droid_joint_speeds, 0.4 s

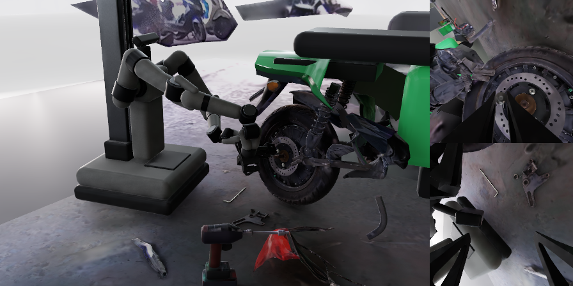R joints -68 17 -60 -40 25 63 -86, 496 -144 299, -29 53 -80, 47 -65 -60, 90. L joints -30 21 -68 -100 -93 55 -58, 547 14 281, 87 12 -49, -48 45 -75, 15. Camera 927 -1647 956, -33 88 -34, 94 35 0

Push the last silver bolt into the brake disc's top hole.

[0.01, 0.01, -0.02, -0.02, 0.04, 0.00, 0.04, 0.00, -0.15, -0.14, 0.23, 0.22, 0.27, 0.04, -0.36, 0.88]
